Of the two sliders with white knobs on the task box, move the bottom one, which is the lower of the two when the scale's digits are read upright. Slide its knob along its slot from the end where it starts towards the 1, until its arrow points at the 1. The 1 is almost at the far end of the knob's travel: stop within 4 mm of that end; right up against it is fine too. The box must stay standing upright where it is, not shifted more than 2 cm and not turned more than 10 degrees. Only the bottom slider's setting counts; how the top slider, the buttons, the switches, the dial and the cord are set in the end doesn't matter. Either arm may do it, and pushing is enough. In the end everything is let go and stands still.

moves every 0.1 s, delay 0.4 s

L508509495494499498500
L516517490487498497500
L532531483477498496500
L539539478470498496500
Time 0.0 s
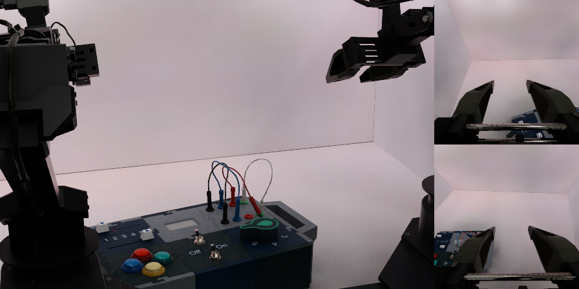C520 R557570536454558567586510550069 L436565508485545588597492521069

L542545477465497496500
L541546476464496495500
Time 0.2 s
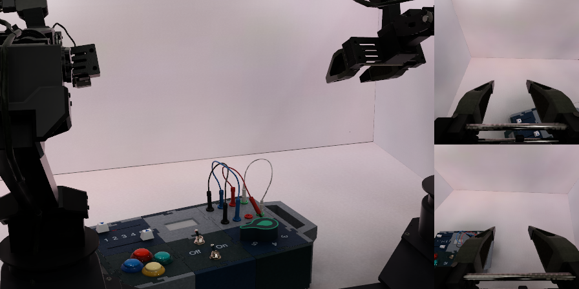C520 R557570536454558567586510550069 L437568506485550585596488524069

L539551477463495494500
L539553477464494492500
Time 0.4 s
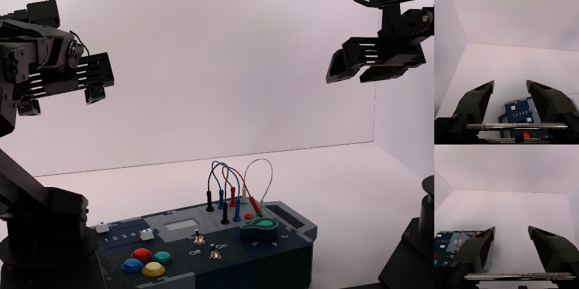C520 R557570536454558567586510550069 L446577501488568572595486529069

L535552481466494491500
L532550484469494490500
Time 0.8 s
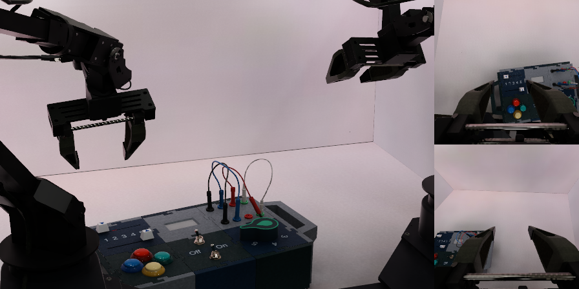C520 R557570536454558567586510550069 L458595493490592539593494537069

L507511502493498497500
L504501504
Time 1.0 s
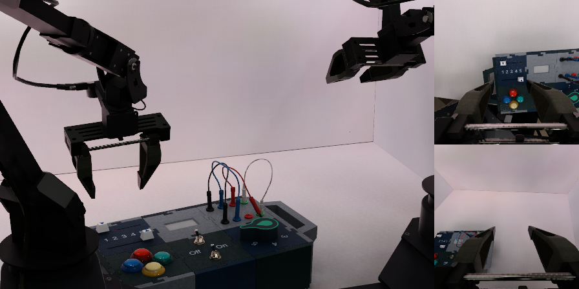C520 R557570536454558567586510550069 L464605489494598518591498542069

L502497505
L502496506
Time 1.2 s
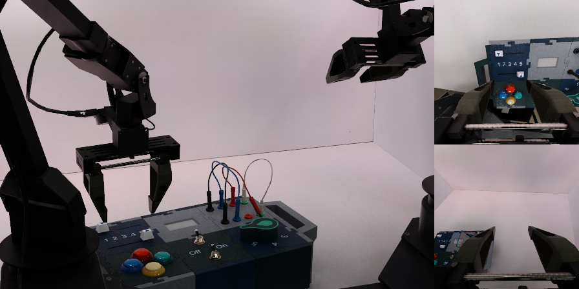C520 R557570536454558567586510550069 L468613486498600500589501545069

L502496505
L502495506
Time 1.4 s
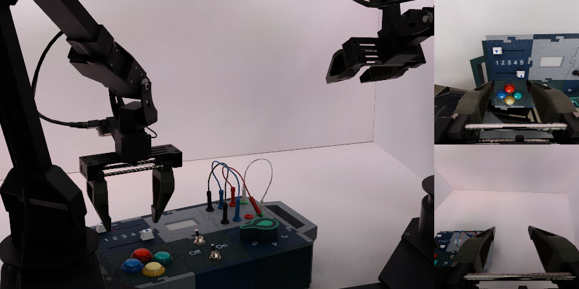C520 R557570536454558567586510550069 L468615486499600497589502546069

L501496504
L501497502
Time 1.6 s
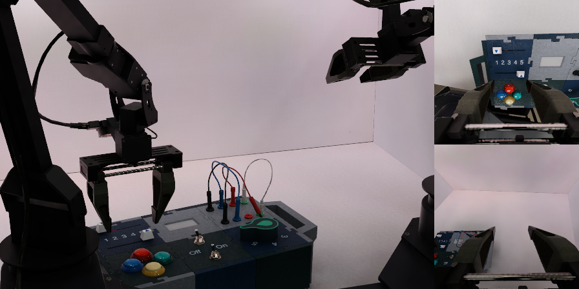C520 R557570536454558567586510550069 L468615486499600497589502546069

L500498501
hold
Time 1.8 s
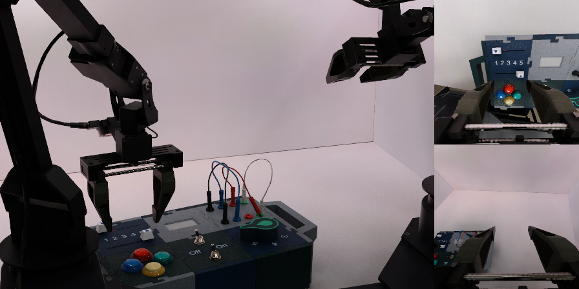C520 R557570536454558567586510550069 L469615487499600498589502546069

hold
hold
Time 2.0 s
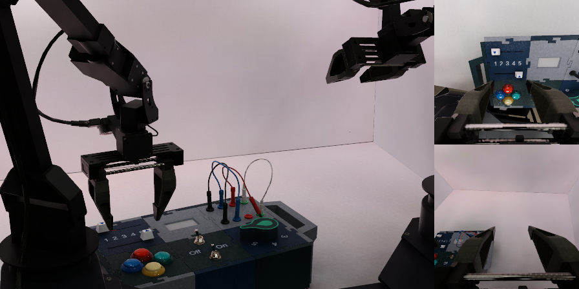C520 R557570536454558567586510550069 L469614487500600499589501546069

L498509503
L497518505
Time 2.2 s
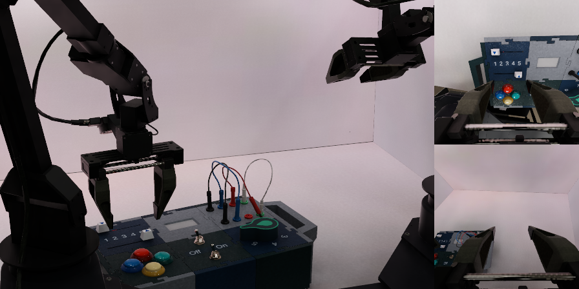C520 R557570536454558567586510550069 L469614487500600499589501546069

L497523503
L497523499
L496518495499499500500
L495515493
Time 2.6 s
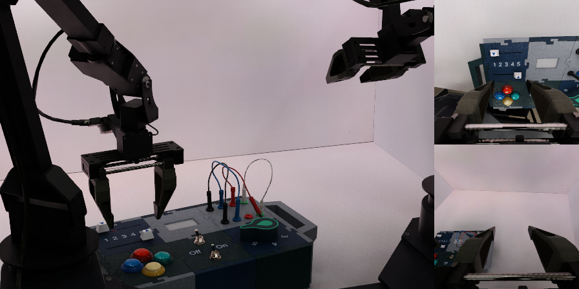C520 R557570536454558567586510550069 L469616489500600500589500545069

L494510492
L493507492
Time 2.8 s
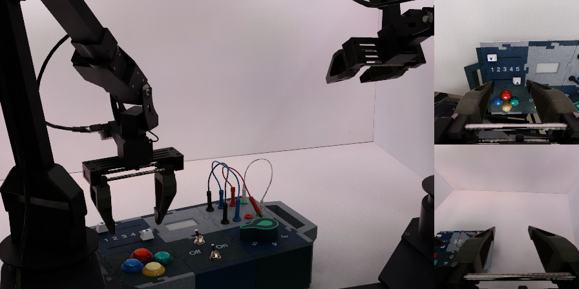C520 R557570536454558567586510550069 L469618490501600501589499546069

L493504492
L493504491
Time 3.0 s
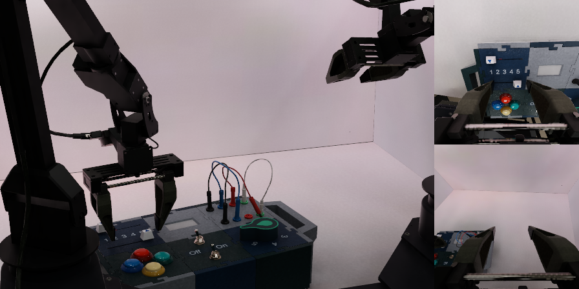C520 R557570536454558567586510550069 L469621490501600501589499546069

L493504491
L492503491
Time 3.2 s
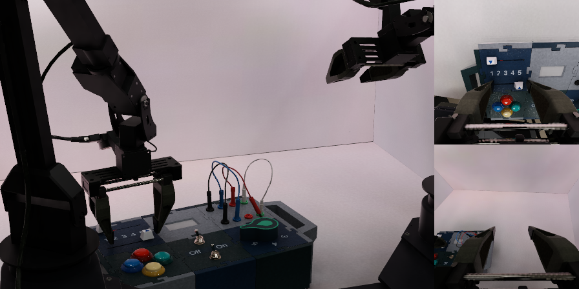C520 R557570536454558567586510550069 L468622490501600501589499546069

L491503490
L489503490
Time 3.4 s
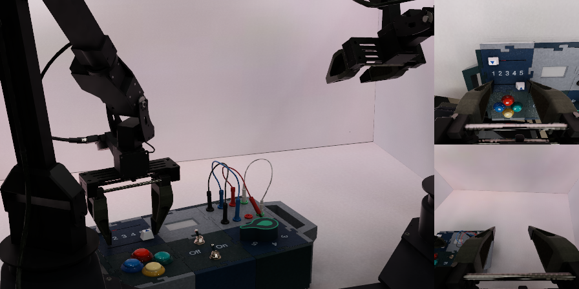C520 R557570536454558567586510550069 L467622489501600501589499546069

L485503488
L482504485
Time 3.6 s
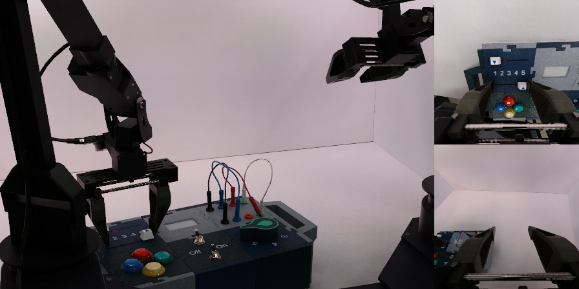C520 R557570536454558567586510550069 L466622489501600501589499546069

L480504485
L479504483
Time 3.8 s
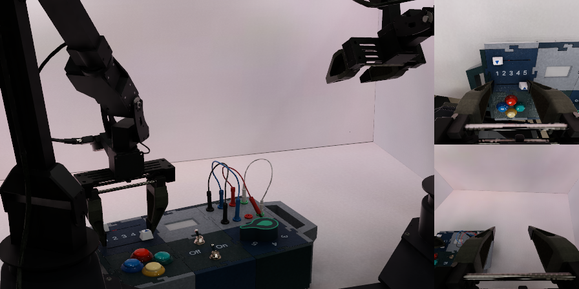C520 R557570536454558567586510550069 L465622489501600501589499546069

L479504484
L480504484
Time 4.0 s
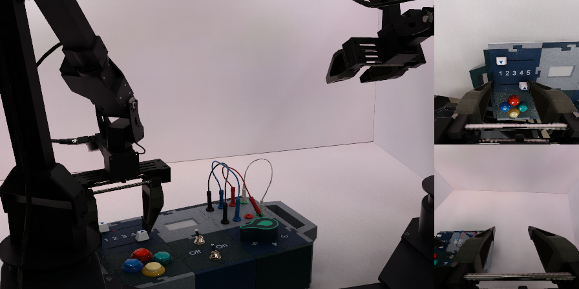C520 R557570536454558567586510550069 L463622487501600501589499545069

L484504485497498501500
L488503488498498501500
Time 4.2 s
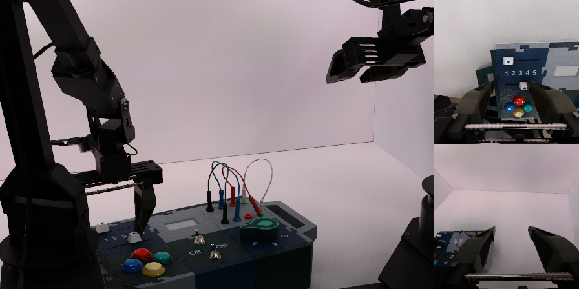C520 R557570536454558567586510550069 L460622486501600501589499545069

L493504490
L496504491
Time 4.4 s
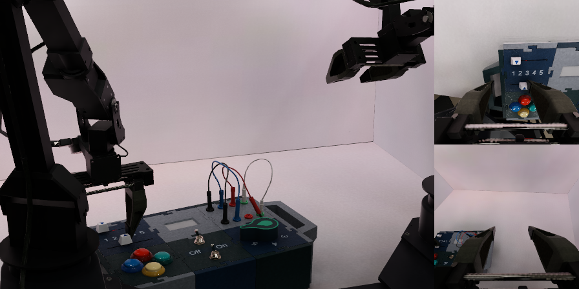C520 R557570536454558567586510550069 L456622484501600502589498545069

L498504492
L498504492
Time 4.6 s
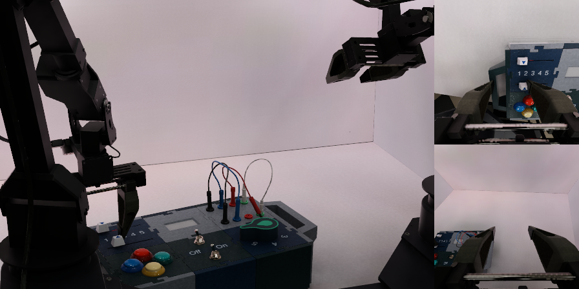C520 R557570536454558567586510550069 L455622484501600501589499546069

L498505492
L498504492
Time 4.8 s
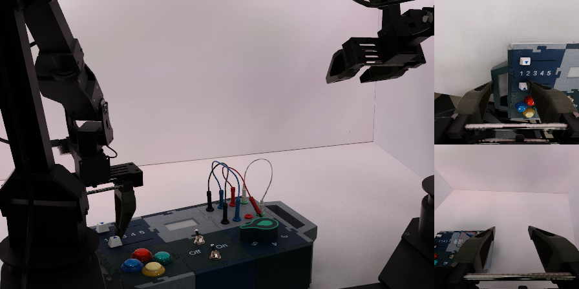C520 R557570536454558567586510550069 L454622483501600501588499547069

L499503494
L499503496
L499502497
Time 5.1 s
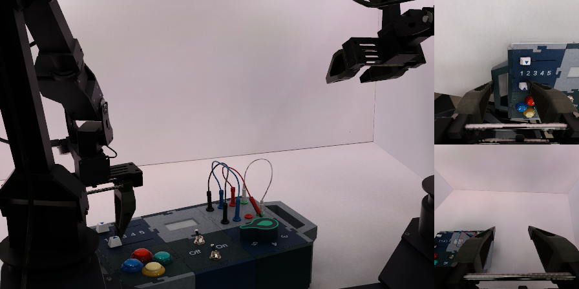C520 R557570536454558567586510550069 L454622483500600501588499547069

hold
hold
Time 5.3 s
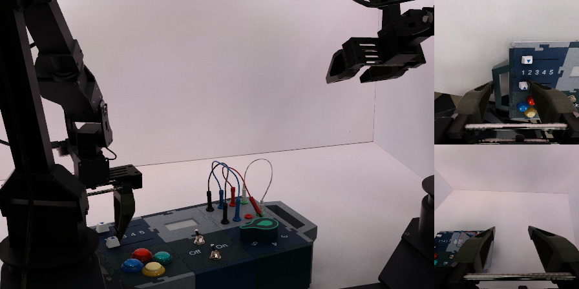C520 R557570536454558567586510550069 L454622482500600500589500546069

L503496500
L505492503
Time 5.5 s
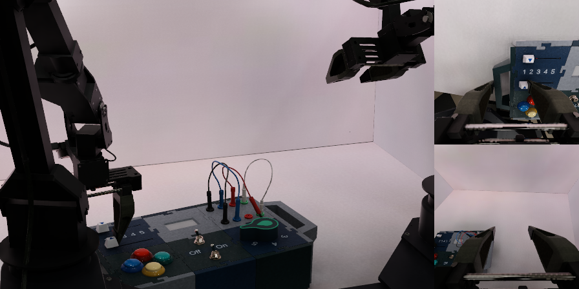C520 R557570536454558567586510550069 L454622481500600500588500547069

L507477504
L507462506
L507453508
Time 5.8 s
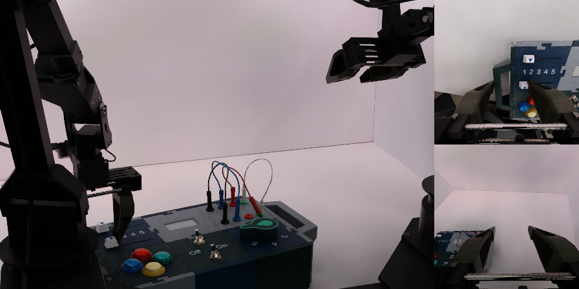C520 R557570536454558567586510550069 L454622481500600500588500547069

L506450507
L505459507
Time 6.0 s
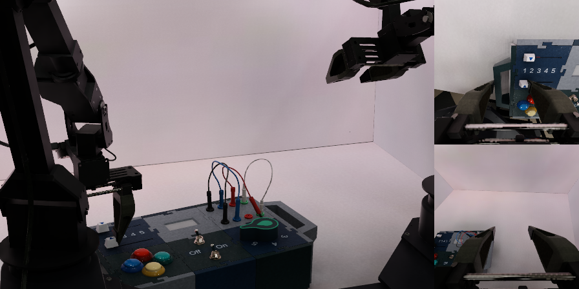C520 R557570536454558567586510550069 L454621480500600498588501548069

L504468507
L504480507
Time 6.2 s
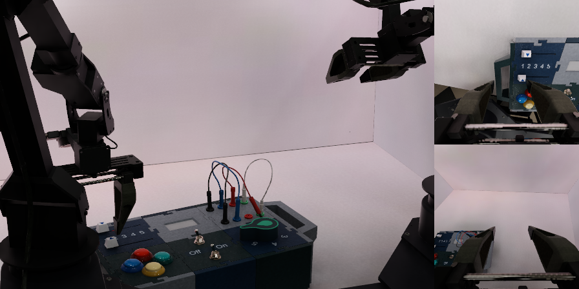C520 R557570536454558567586510550069 L455613480500600497588502547069

L504488507
L504493507
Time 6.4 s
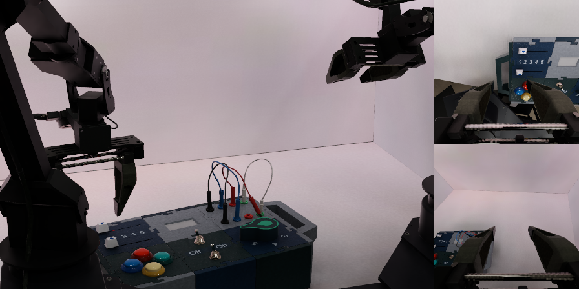C520 R557570536454558567586510550069 L455606481500600498588502547069

L504493507
L504494507
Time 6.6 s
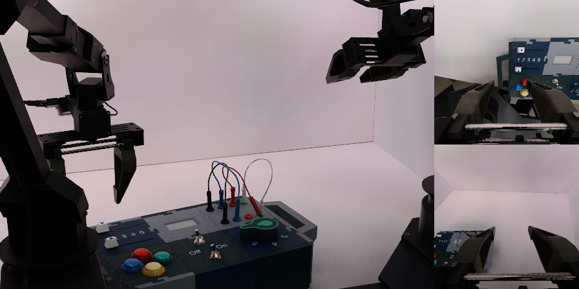C520 R557570536454558567586510550069 L455603481500600497588502547069

L503495505
L501498503
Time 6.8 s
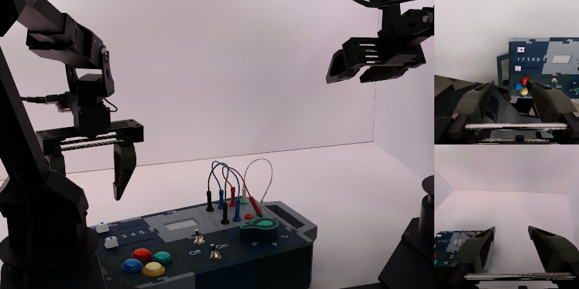C520 R557570536454558567586511549069 L455603481500600497588502547069

L501498502
hold
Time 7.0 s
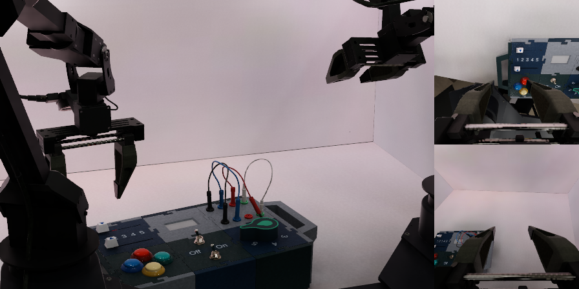C520 R557570536454558567586511549069 L455602482500600499588501547069

hold
hold
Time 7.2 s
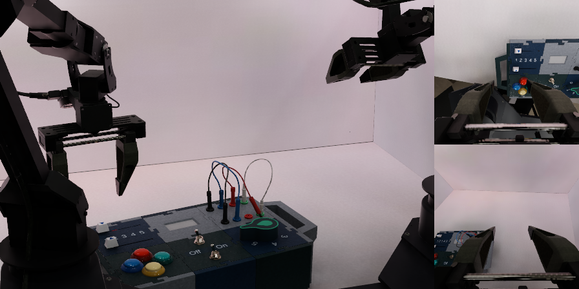C520 R557570536454558567586511549069 L456602482500600499588501547069

hold
hold
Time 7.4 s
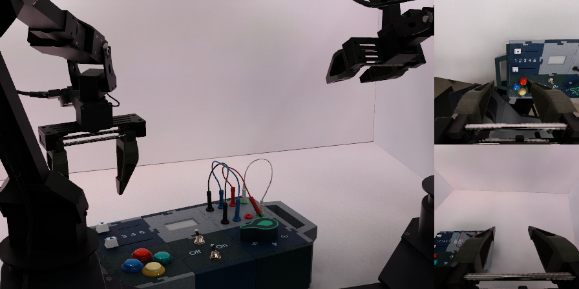C520 R557570536454558567586511549069 L456601482500600500588500547069

hold
hold
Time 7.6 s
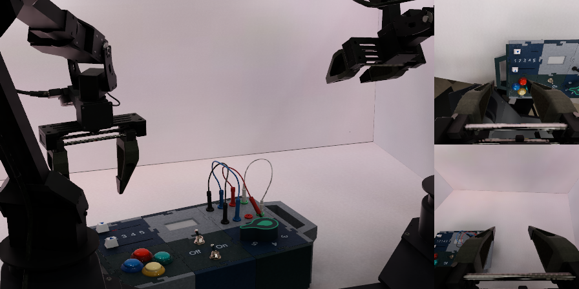C520 R557570536454558567586511549069 L456601482500600500588500547069

hold
hold
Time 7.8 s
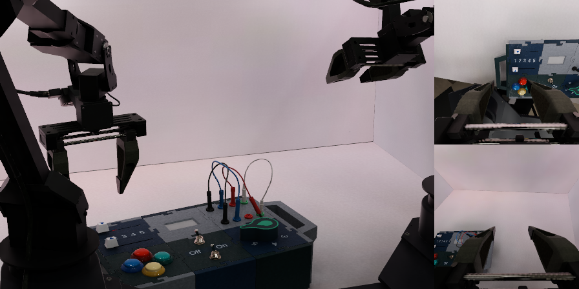C520 R557570536454558567586511549069 L456601482500600500588500547069

hold
hold
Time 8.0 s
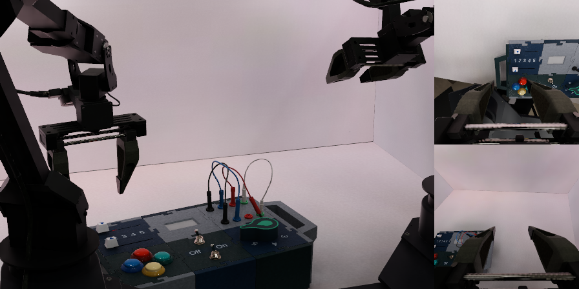C520 R557570536454558567586511549069 L456601482500600500588500547069

hold
hold
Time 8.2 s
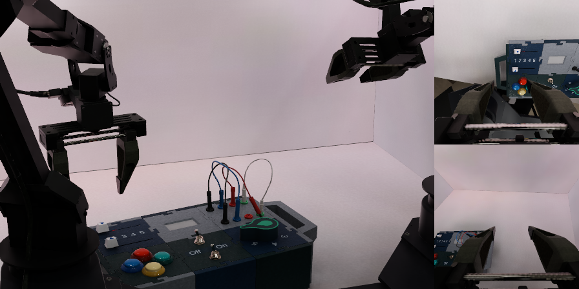C520 R557570536454558567586511549069 L456601482500600500588500547069

hold
hold
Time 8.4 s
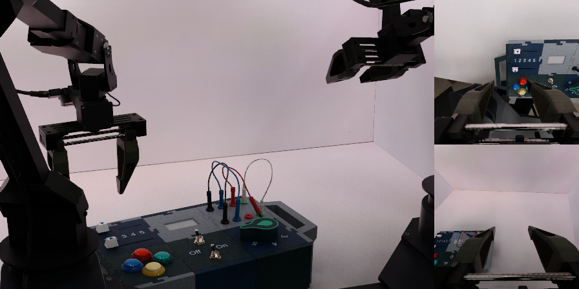C520 R557570536454558567586511549069 L456601482500600500588500547069

done
